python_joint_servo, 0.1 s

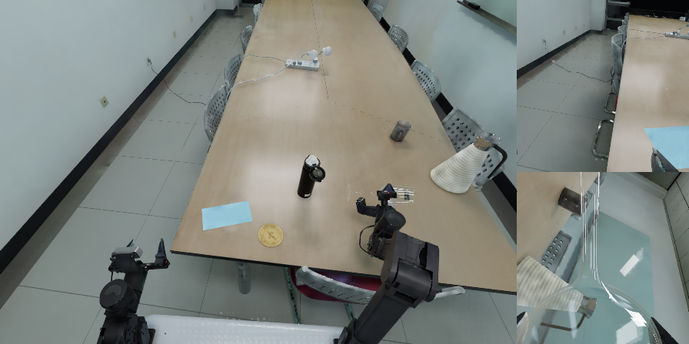R joints -24 109 47 64 0 -114, 474 -517 162, 91 -41 0, 17 37 92, 75. L joints 3 0 1 -1 -2 -2, 241 320 160, 100 8 -3, 8 -100 3, 87. Camera -61 -41 860, 66 2 -75, 4 -100 1
right.servo_j([-0.416, 1.910, 0.819, 1.117, 0.007, -1.993])
right.gripper.move(0.075)
left.servo_j([0.052, 0.000, 0.017, -0.018, -0.028, -0.030])
left.gripper.move(0.087)

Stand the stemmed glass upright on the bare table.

right.servo_j([-0.408, 1.906, 0.826, 1.154, 0.031, -2.469])
right.gripper.move(0.064)
